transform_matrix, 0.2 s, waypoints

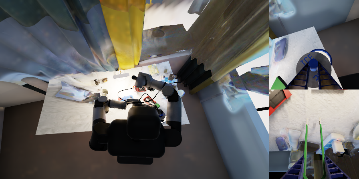R 449 -174 150, 10 -47 -87, 98 22 0, 38. L 165 -228 170, -16 -85 -50, -98 18 0, 18. Camera 42 21 1297, 30 0 -95, 3 -100 1
right matrix: -0.196 0.975 0.103 0.449 0.852 0.222 -0.475 -0.174 -0.486 -0.005 -0.874 0.150; gripper: 0.038
left matrix: -0.089 -0.984 -0.155 0.165 -0.495 0.179 -0.850 -0.228 0.864 0.001 -0.503 0.170; gripper: 0.018

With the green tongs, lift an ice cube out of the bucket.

right matrix: -0.115 0.991 0.067 0.438 0.868 0.133 -0.479 -0.175 -0.484 0.003 -0.875 0.166; gripper: 0.034
left matrix: -0.051 -0.994 -0.095 0.181 -0.491 0.108 -0.864 -0.204 0.870 0.003 -0.494 0.178; gripper: 0.000
